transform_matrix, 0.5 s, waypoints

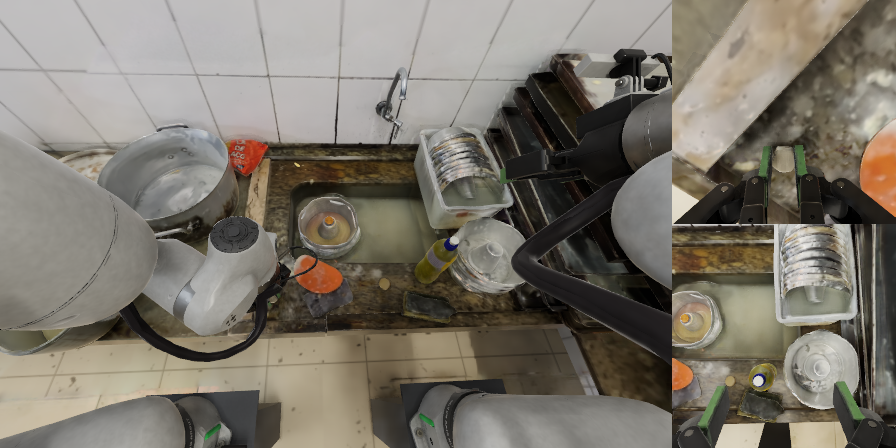R 351 -337 541, 49 1 -87, 2 -100 0, 91. L 278 124 163, 1 0 -100, 71 -70 1, 23. Camera 73 1 864, 51 -6 -86, -4 -100 5
right matrix: 0.870 0.016 0.492 0.351 0.014 -1.000 0.008 -0.337 0.492 0.000 -0.871 0.541; gripper: 0.091
left matrix: 0.704 0.711 0.009 0.278 0.711 -0.704 0.000 0.124 0.006 0.006 -1.000 0.163; gripper: 0.023

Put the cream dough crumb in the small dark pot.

left matrix: 0.809 0.588 0.004 0.268 0.588 -0.809 0.001 0.257 0.003 0.001 -1.000 0.313; gripper: 0.010
